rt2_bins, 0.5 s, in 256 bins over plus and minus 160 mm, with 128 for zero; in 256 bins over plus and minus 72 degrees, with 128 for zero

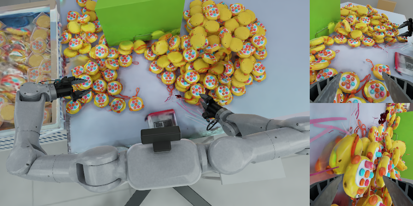R 331 -256 89, 77 42 -48, 43 22 88, 58. L 409 322 226, 30 -83 -47, -90 -41 15, 60. Camera -35 20 1224, 31 -2 -95, -10 -100 -1

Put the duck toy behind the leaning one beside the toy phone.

0 128 114 126 128 128 123 73 128 128 128 128 128 128 71
